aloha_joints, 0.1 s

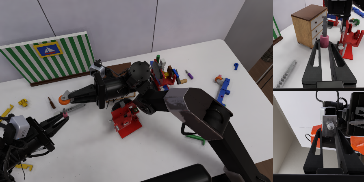R joints 40 134 -88 -69 58 113, 327 131 247, -16 96 21, -12 19 -97, 18. L joints -2 91 -21 -65 -58 7, 313 179 177, 50 -86 -9, -86 -51 0, 11. Camera 58 25 663, 51 -13 -85, -26 -97 0
[-0.043, 1.597, -0.362, -1.140, -1.009, 0.122, 0.12, 0.704, 2.341, -1.541, -1.209, 1.015, 1.966, 0.20]

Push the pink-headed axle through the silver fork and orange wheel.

[-0.055, 1.584, -0.367, -1.170, -1.001, 0.089, 0.00, 0.704, 2.341, -1.541, -1.209, 1.015, 1.966, 0.00]
